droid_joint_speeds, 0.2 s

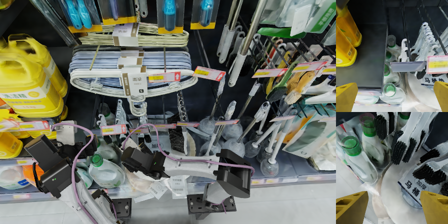R joints 70 83 52 -18 25 15, 191 103 428, 59 43 -68, 68 -72 13, 65. L joints 41 40 65 -65 32 24, 191 283 597, 84 3 -55, 4 -100 -1, 94. Camera -161 -26 1245, 57 -3 -82, -6 -100 0

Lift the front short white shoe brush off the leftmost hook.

[0.23, 1.05, 0.10, 1.72, 0.73, 0.15, 0.37, 0.00, 0.00, 0.00, 0.00, 0.00, 0.00, 0.00]
